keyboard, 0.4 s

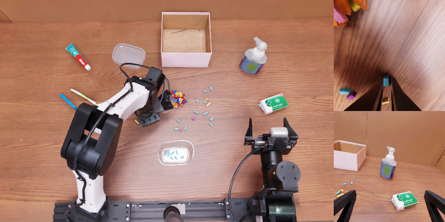R 296 731 224, 7 10 99, 98 -21 -5, 91. L -76 896 293, -2 100 -3, 41 -2 -91, 11. Camera 909, 0 94 34, 100 0 0

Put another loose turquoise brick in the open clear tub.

L> r1 x8
